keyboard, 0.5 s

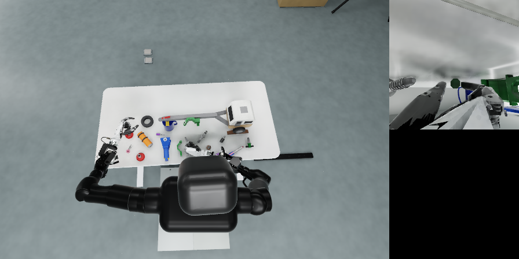R -21 1197 345, -35 58 74, -90 0 -43, 23, tips -17 120 198, -18 162 214, -29 117 165, -49 121 160, -70 124 156. L -338 1045 434, 85 4 52, -52 7 85, 46, tips 19 96 206, 20 173 209, 30 114 157, 51 119 153, 72 125 149. Camera 1207, 1 94 35, 100 -1 0

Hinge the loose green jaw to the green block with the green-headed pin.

R> d1 w1 x14 thumb 0 3 -1 index 0 -4 0 L> x1
